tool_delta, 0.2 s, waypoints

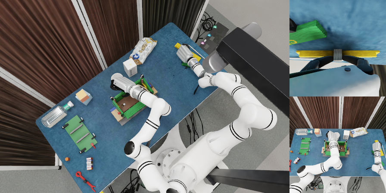R 282 1180 728, 41 77 50, -78 0 63, 17, tips -9 80 128, -8 121 133, -15 88 81, -33 87 76, -52 92 73. L -130 996 373, -35 92 -20, -57 -4 82, 36, tips -7 69 138, -6 127 145, 6 89 89, 23 90 84, 42 97 82. Camera 1201, 0 94 33, 100 0 0

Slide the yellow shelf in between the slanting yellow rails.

R491500489500500500483t500499500i500501500 L525492497499502502514t500498500i500502500m500500500l500500500
